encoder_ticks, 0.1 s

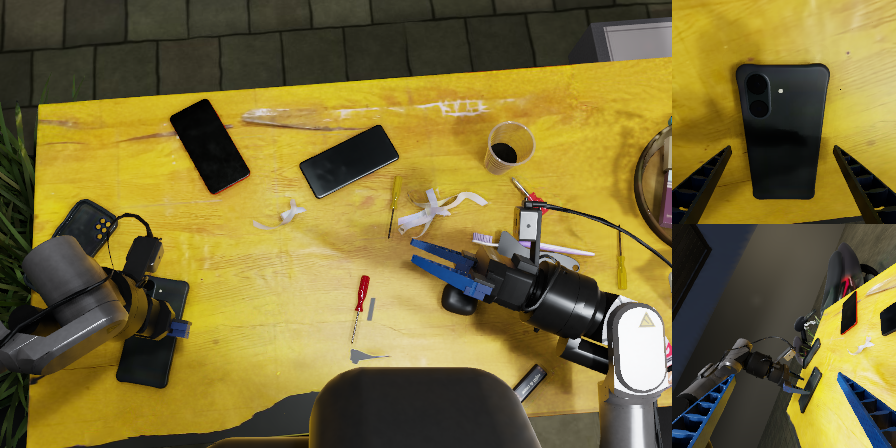R joints 6 -28 -9 -116 63 -67 77, 309 -87 192, 35 94 5, 41 -11 -91, 101. L joints -24 92 -38 -133 -103 -72 -132, 227 318 33, 0 1 -100, -16 -99 -1, 100. Camera 137 26 1005, 25 0 -97, 0 -100 0
2122,1729,1945,726,2770,1287,2921,101,1769,3091,1619,540,871,1234,551,100

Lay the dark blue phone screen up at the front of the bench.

2122,1729,1945,726,2770,1287,2921,101,1782,3074,1603,547,842,1243,547,101
